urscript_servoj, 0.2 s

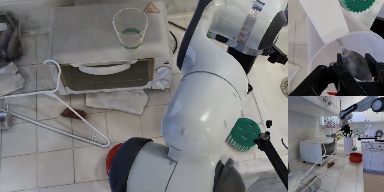R joints -24 47 -14 -61 11 82 -141, 552 -337 193, -34 24 -91, -92 -29 26, 44. Camera 129 -67 1076, 46 -6 -89, -12 -99 0
servoj([-0.4148, 0.8217, -0.2465, -1.0592, 0.1960, 1.4322, -2.4687])
rq_move(128)

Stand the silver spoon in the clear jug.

servoj([-0.4130, 0.8206, -0.2484, -1.0633, 0.1930, 1.4417, -2.4676])
rq_move(89)
